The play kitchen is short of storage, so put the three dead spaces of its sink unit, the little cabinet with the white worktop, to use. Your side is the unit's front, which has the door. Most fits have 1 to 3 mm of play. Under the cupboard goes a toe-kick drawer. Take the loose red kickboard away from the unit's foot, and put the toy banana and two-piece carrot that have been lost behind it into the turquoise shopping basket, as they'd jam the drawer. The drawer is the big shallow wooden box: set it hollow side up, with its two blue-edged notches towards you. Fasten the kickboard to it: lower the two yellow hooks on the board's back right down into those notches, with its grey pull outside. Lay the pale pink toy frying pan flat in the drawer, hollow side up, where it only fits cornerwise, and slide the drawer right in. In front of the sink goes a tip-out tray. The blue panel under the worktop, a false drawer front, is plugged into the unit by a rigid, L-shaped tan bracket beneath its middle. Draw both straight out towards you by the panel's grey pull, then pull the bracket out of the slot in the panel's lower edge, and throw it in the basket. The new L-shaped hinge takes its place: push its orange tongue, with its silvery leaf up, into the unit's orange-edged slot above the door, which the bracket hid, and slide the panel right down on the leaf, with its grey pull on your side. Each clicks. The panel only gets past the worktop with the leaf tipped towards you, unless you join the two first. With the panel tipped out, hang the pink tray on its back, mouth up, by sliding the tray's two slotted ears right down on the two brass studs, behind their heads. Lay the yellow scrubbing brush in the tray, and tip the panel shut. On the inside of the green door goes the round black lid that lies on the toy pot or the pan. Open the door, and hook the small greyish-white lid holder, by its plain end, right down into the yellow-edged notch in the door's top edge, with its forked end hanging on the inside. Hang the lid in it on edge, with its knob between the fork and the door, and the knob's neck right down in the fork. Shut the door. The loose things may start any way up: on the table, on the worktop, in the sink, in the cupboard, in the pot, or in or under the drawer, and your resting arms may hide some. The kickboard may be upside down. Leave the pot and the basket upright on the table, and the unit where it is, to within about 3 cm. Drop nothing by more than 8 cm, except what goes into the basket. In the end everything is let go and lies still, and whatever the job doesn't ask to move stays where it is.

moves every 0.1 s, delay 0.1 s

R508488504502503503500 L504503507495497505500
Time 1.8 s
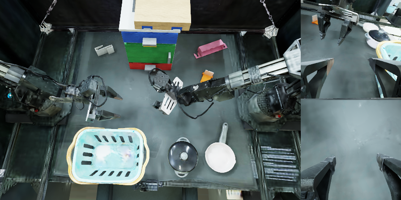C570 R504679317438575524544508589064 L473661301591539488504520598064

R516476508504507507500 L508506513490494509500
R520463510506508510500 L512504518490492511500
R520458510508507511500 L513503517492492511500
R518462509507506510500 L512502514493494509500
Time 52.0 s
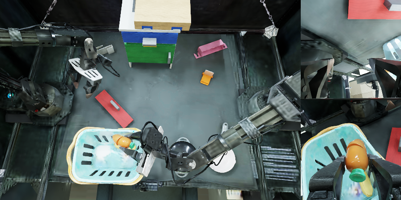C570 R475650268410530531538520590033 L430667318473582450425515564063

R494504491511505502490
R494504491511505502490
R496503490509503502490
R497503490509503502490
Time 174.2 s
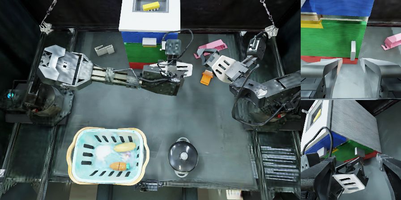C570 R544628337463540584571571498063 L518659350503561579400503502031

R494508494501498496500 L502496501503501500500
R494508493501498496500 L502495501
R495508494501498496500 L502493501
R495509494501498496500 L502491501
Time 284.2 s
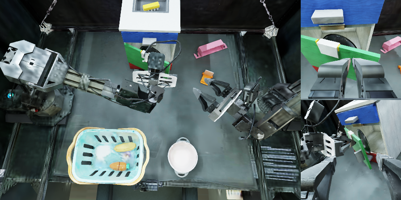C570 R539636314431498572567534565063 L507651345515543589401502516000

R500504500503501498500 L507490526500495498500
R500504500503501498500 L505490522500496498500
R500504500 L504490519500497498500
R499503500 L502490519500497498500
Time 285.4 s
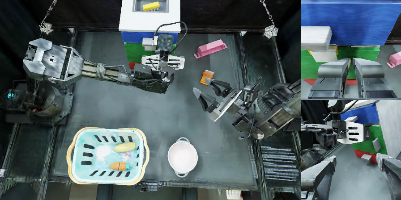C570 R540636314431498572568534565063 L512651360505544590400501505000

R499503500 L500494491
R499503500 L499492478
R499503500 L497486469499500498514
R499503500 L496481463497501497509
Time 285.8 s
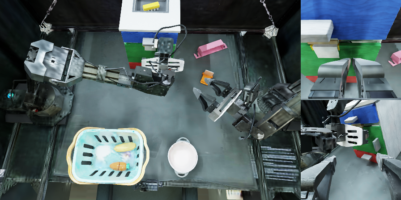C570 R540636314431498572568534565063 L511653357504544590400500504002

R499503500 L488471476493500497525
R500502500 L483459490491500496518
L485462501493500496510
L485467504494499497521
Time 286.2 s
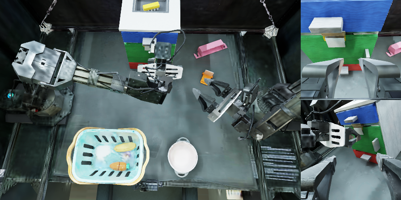C570 R539637314431498573568532565063 L508647348505550586400500506027

L485470505494499498521
L485470505494499498512
L487472505495499497500
L488475505496499497517
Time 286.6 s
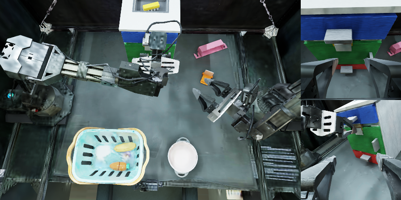C570 R539637314432497573568532565063 L504642348504556583400499505047

L490477504496500497516
L491479505497500497509
L491479505497500497500
L491480505497500498500
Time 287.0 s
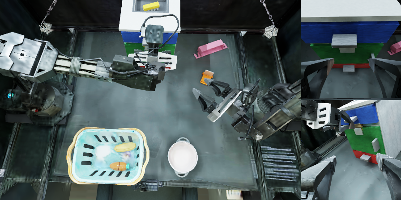C570 R539637314432497573569532565063 L502638348504560580400499505063

L491481505497499498500
L493482505498499498500
L495483504499500497500
L497483504499500496500
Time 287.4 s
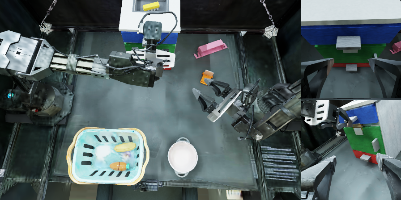C570 R539637314432497573569532566063 L500637348502562579400498505063

L497485504500500496500
L498486504500500496500
L498485505500500496500
L497486505500500497500
L498486505500500497500
L498486505500500496500
L498486505500500496500
L498486505500499496500
L497486505500499496500
L498486505500499496500
L498486505500500496500
L498486505500500497500
L498486505500499496500
L498486505500499496500
L498486505500499496500
L498486505500500496500
L498486505500500496500
L498486505500499496500
L498486505500499496500
L498486505500499496500
L498486505500500496500
L498486505500500496500
L498487505500499496500
L496483512500499495500
L494478520500499493500
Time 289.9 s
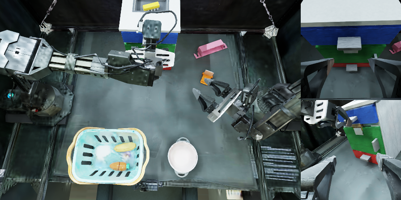C570 R539637314432497573569532566063 L499636348503562578400498505063

L495481523500499493500
L495487522500499495500
L497492519
L497492517
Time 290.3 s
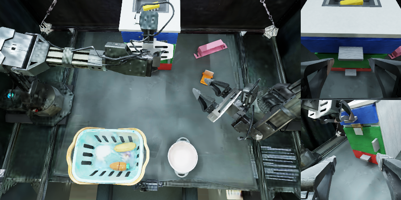C570 R539637314432497573569532566063 L499634354504563578400502504063

L497493517
L497492516
L497491513
L497492508501500499500
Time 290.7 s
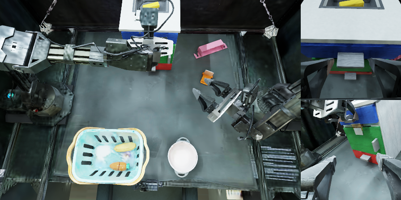C570 R539637314432497573569532566063 L499636358504563578400502504063

L498493504
L499496503501501500500
L500499502
L501501501501502501500
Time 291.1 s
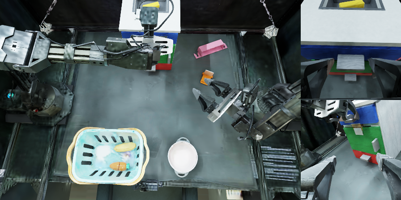C570 R539637314432497573569532566063 L499636358504563578400502504063

L501500501
L500498501
L499496501
L500495501
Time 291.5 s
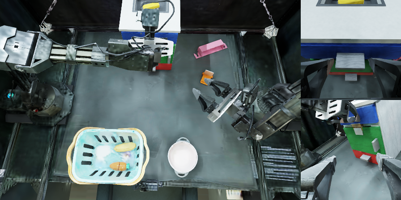C570 R539637314432497573569532566063 L499638358504563578400501504063

L500494501
L500494501
L500494501
L500494501
L499495501
L499495501
L499495500
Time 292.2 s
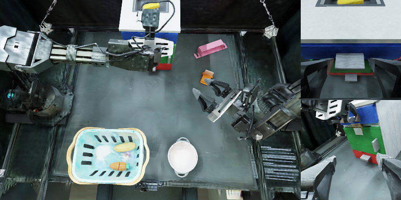C570 R539637314432497573569532566063 L500638359504562578400500505063

L499495500
L499495500
L499495500
L499495500
L499495500
L499496500
L499496500
L499496500
L499496500
L499496500
L499496500
L500497500
hold
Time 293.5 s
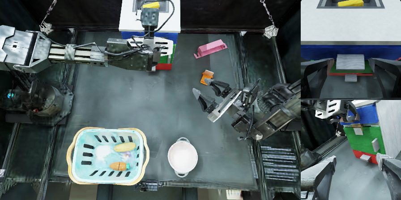C570 R539637314432497573569532566063 L499637359504562578400501505063

hold
hold
R491496494499495497500 L500500500500500500460
R482490489499490494500 L500500500500500500460
R474484486498486493500 L500499496500500500460
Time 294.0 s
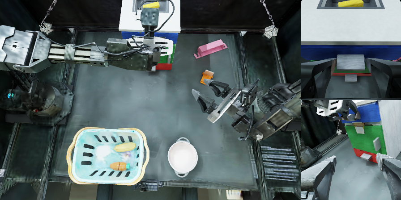C570 R538637313429499570567529568063 L499636359504562578400501505050

R471481486497485493500 L500499491500500500460
R470480486497485492500 L500499487500500500460
R470479485497485493500 L500499484
R473479486497486494500 L500499479
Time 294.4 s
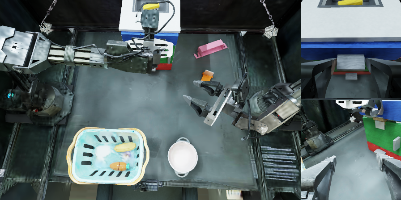C570 R529633307418510556557522579063 L499636356504562579400500505050

R476480488498488495500 L500500474
R485485493498493497500 L500500470
R493491498498497499500 L500500471
R497494501 L499499473
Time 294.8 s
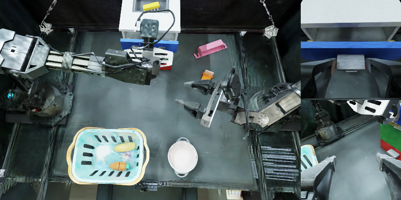C570 R522629303412517545547519586063 L499636348505562579400500506050

R499494502 L500500472
R499494503 L502498479499506498490
R499495503 L505497486498513498490
R499495503 L505494491497518498490
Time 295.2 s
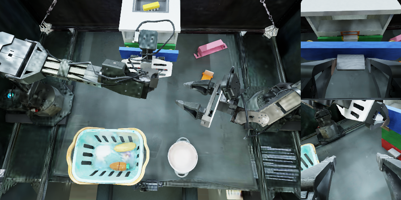C570 R522629303412518544547519586063 L499636339509562578401501511050

R499495503 L504492493497521498490
R499495503 L503492492497522498490
R499495503 L504493490497522498490
R499496502 L504494489497522499490
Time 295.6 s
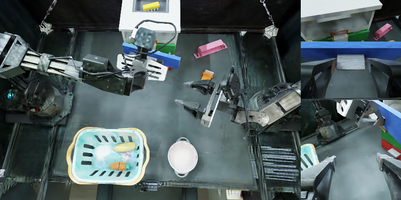C570 R522629303412518544547519586063 L500633336529564571407503535050

R499496501 L505495490497522499490
R499497500 L505495491497521498490
R499497500 L504495492497521498490
R499497500 L504495494497521498490
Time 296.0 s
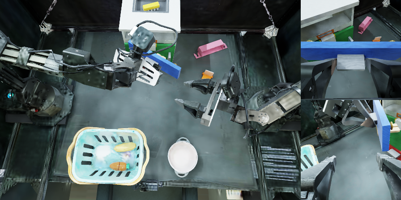C570 R522629304412518544547520586063 L501631331548566558420505560050

R499497500 L504495494497520498490
R499498500 L505495494497520498490
L505496493496520499490
L505496493496520498490
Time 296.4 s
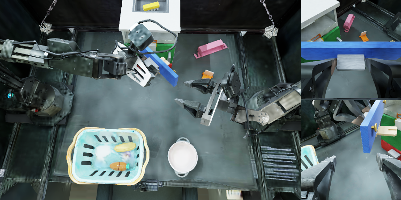C570 R522629304412517544547520586063 L502629328562567541440508580050

L505495493495520498490
L505494493495520498490
L505494493495520498490
L505495493494519498490
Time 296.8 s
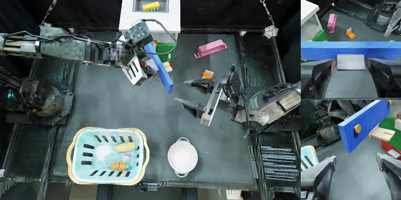C570 R521628304412517544547520586063 L503627324571567520465510593050

L506494493494519498490
L506494492494519498490
L507492491493519497490
L507489492493518497490
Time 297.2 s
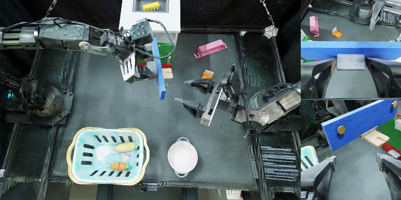C570 R521628304412517544547520586063 L503626321573568498492512599050

L508489492492518498490
L509492492492519499490
L509493492493519499490
L508495495494511499490
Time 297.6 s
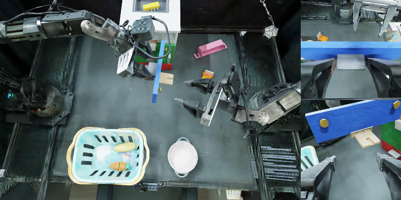C570 R521628304412517544547520586063 L503623317571566476518515597050

L508495495494510499490
L509494494494513499490
L508494497495512499490
L508495497495512499490
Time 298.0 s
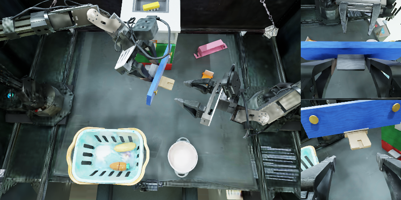C570 R521628304412517544547520586063 L504621315566565462535518592050

L508494495494514499490
L507495497495509499490
L506497500496503500490
L507497501496500499490
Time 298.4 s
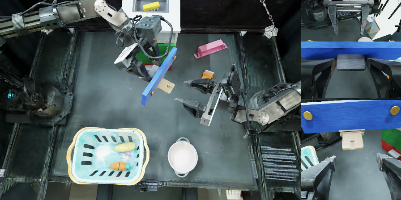C570 R521628304412517544547520586063 L504620313560564452548520586050

L507498501496499499490
L507498502497499499490
L506498503497499499490
L507498503497499499490
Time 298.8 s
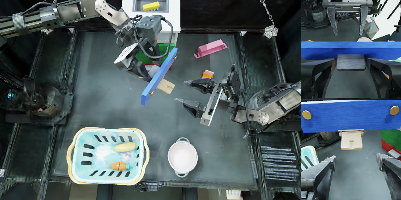C570 R521628304412517544547521586063 L504620313559564451548520585050

L507498503497498499490
L507499502497499499490
L507499502497499499490
L506498502497499499490
L506498502497498499490
L506497502497498499490
L506498502497498500490
L506498502497499500490
L506498501497499499490
L506498502497498499490
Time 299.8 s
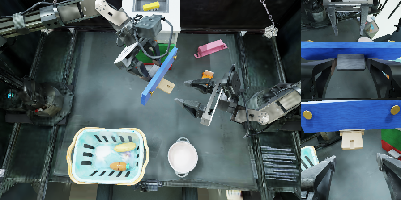C570 R521628304412517544547521586063 L504620313559564451549520585050

L506498502497498499490
L506499501497499500490
L506498501496499500490
L506499501496499500490
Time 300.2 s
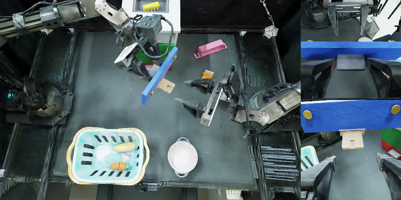C570 R521628304412517544547521586063 L504620313559564451549520585050

L506498502497498499490
L506498502497498499490
L506498502497498499490
L506498501497499499490
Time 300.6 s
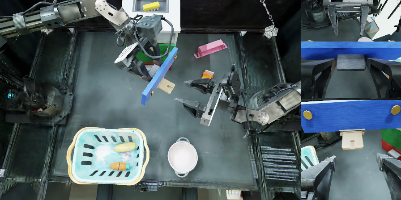C570 R521628304412517544547521586063 L504620313559564451548520585050

L506498501497499499490
L506499501496498500490
L506498501496498499490
L506499501497499499490
L505498501497499499490
L505499501497499500490
L505499501497499500490
L505499501497499500490
L505499501497498500490
L506499501496498499490
L506498501497499499490
L505498501497499499490
L505499501497499500490
L505498501497499500490
L505499502497499500490
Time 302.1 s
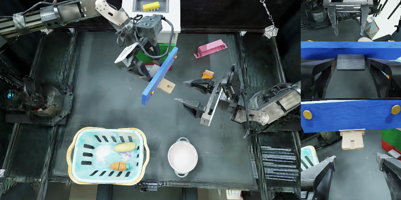C570 R521628304412517544547521586063 L504620313559564451549520585050

L506498502497498499490
L506498502497498499490
L506498502497498499490
L506498501497499499490
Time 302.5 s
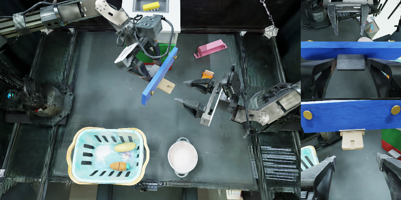C570 R521628304412517544547521586063 L504620313559564451548520585050

L506498501497499499490
L506498501496498499490
L506498501496498499490
L505498501497499499490
L505499502497499500490
L505499502497499500490
L505499502497499500490
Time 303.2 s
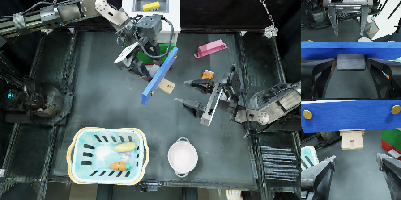C570 R521628304412517544547521586063 L504620313559564451549520585050

L506499502497498500490
L506499502497498499490
L506499502497498499490
L506498501497499499490
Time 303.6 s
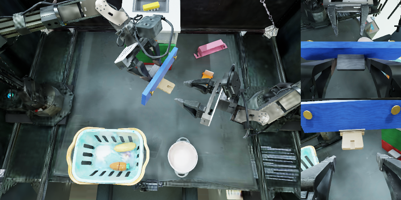C570 R521628304412517544547521586063 L504620313559564451548520585050

L505498501497499500490
L505498501497499500490
L506499501497499499490
L506498501497498499490
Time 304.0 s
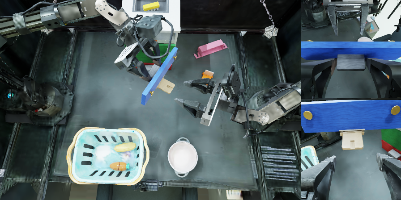C570 R521628304412517544547521586063 L504620313559564451549520585050

L506498501496498499490
L506498501496499499490
L505498501497499500490
L505499501497499500490
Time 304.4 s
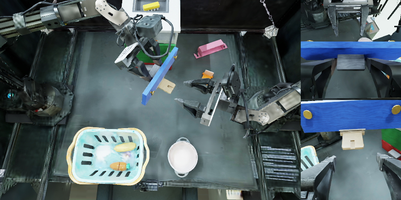C570 R521628304412517544547521586063 L504620313559564451548520585050

L505499502497499500490
L506499501496498499490
L506498502497498499490
L506498502497498499490
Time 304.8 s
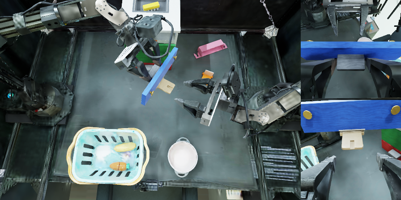C570 R521628304412517544547521586063 L504620313559564451549520585050

L505499502497499500490
L505498501497499500490
L505499501497498500490
L506498502497498499490
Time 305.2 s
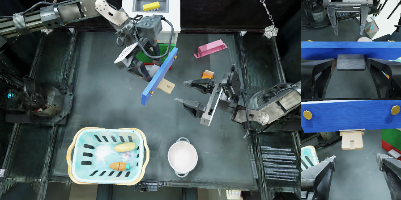C570 R521628304412517544547521586063 L504620313559564451549520585050

L506498502497498499490
L506498501496499499490
L506498501496499499490
L506498502497498499490
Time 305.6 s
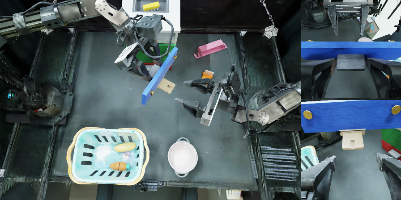C570 R521628304412517544547521586063 L504620313559564451548520585050

L505499502497498500490
L505499502497499500490
L505499502497499500490
L505499502497498500490
L506499502497498499490
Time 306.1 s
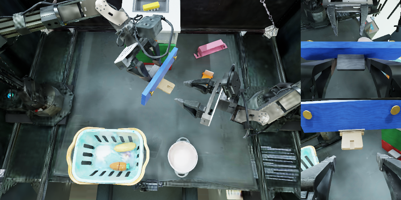C570 R521628304412517544547521586063 L504620313559564451549520585050

L506498502497498499490
L506498501496498499490
L505498501496499500490
L505498501497499500490
L505499502497498500490
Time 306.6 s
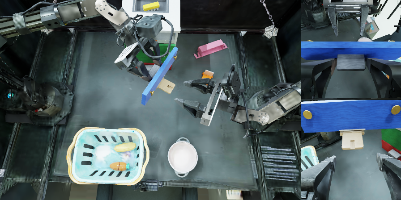C570 R521628304412517544547521586063 L504620313559564451549520585050

L506499502497498499490
L506498502497498499490
L506498501496498499490
L505498501496499500490
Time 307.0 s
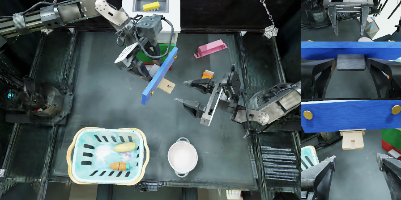C570 R521628304412517544547521586063 L504620313559564451548520585050

L505498501496499500490
L505499502497498500490
L506499502497498499490
L506499502497498499490
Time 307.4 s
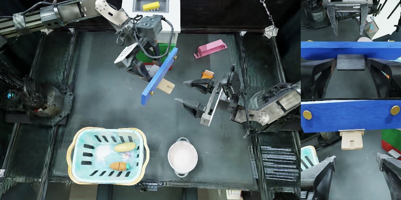C570 R521628304412517544547521586063 L504620313559564451549520585050

L506498502497498499490
L505498501497499500490
L505498501497499500490
L506499501496498500490
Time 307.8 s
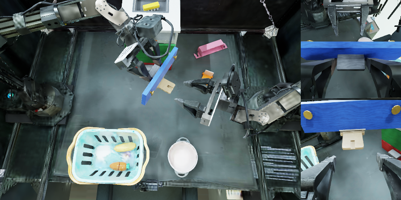C570 R521628304412517544547521586063 L504620313559564451549520585050

L506498502497498499490
L506498502497498499490
L506498501496498499490
L506498501496499499490
